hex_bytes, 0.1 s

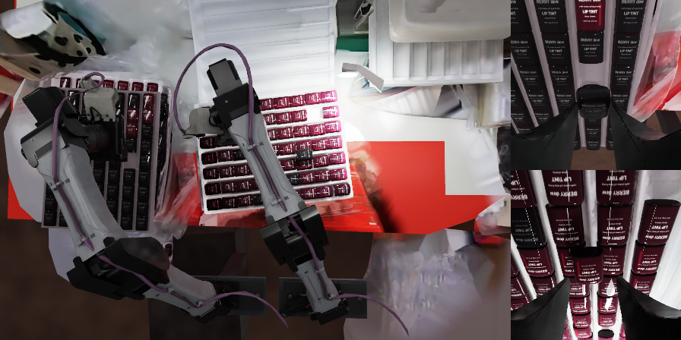R -62 791 139, -17 99 -1, -13 -1 99, 46. L -381 745 75, -3 98 18, 100 4 -5, 30. Camera 939, -6 100 4, 100 6 0

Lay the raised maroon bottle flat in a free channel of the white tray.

7FE7FF80980A7FF8027947FD7F78397EF7EA806B1D
